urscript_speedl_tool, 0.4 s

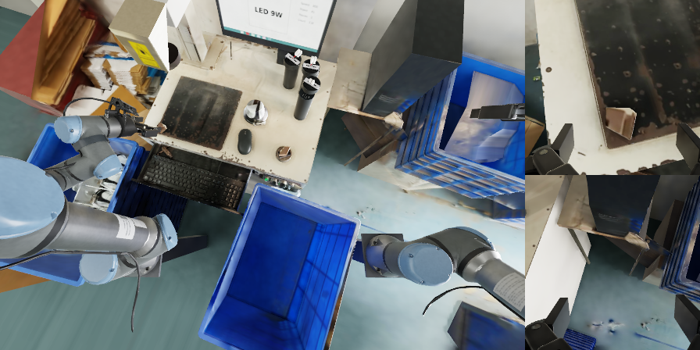R 545 447 263, 1 88 48, 100 -1 -2, 87. L -463 792 417, 28 82 49, 87 0 -50, 88. Camera 868, 0 97 24, 100 0 0

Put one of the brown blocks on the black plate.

speedl(in_tool([0.000, 0.000, 0.000, 0.00, 0.00, 0.00]), a=5) # right
rq_move(1) # right
speedl(in_tool([-0.001, 0.001, 0.008, 0.00, 0.02, 0.03]), a=5) # left
rq_move(0) # left
